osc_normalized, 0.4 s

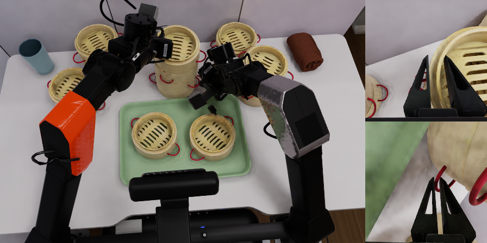R 461 -104 28, 45 45 -77, 58 51 64, 5. L 514 21 193, 82 -32 -48, -37 -93 -1, 17. Camera -31 -15 832, 41 -1 -91, -7 -100 -2

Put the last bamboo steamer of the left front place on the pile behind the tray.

[0.000, 0.000, 0.000, 0.000, 0.000, 0.000, 1.00, -0.012, 0.004, -0.027, 0.023, 0.049, -0.002, 1.00]
